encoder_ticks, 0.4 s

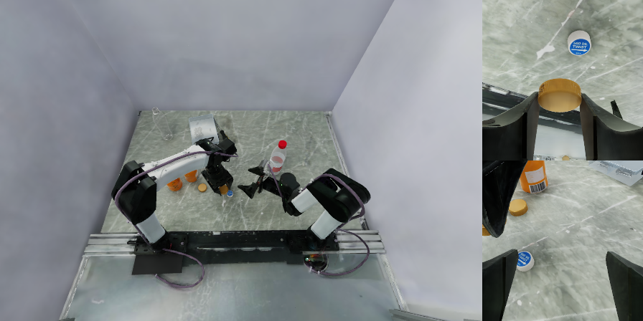R joints 36 97 12 79 -24 1, 251 -36 95, 50 86 -8, 86 -50 -4, 88. L joints -44 100 76 -65 2 -79, 199 59 96, 1 -5 -100, 58 -82 4, 39. Camera -124 8 855, 52 -3 -85, -2 -100 2
2457,3147,2190,2948,1769,2058,88,1542,3182,2911,1309,2066,1149,39

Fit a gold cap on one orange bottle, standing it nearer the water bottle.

2548,3333,2351,3016,1794,2057,89,1662,3158,3008,1254,2071,1024,23
